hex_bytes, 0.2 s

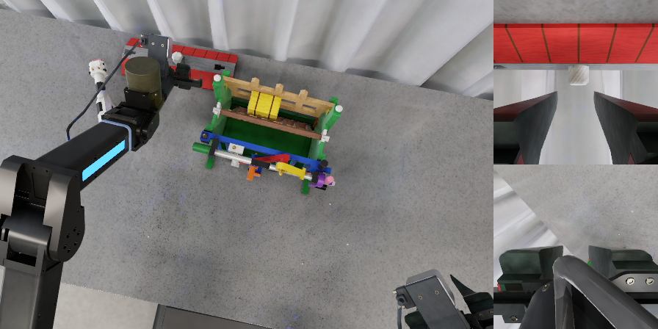R 291 510 -75, 24 76 61, -74 54 -39, 34. L -166 705 400, 17 50 85, -98 1 19, 39. Camera 768, 1 98 21, 100 -1 0

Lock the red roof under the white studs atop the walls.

8008008008008008009717F780080180080080088B
